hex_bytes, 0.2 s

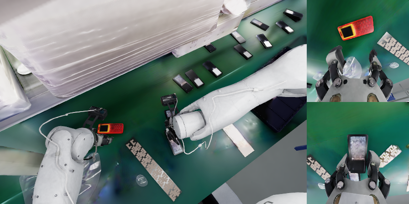R 103 712 233, -11 92 37, 96 0 28, 56. L -219 685 143, 7 96 27, 97 0 -25, 73. Camera 768, 1 91 42, 100 -1 0

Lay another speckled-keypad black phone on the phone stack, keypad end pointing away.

6D47CA7988117F27D4DED800800800800800800647
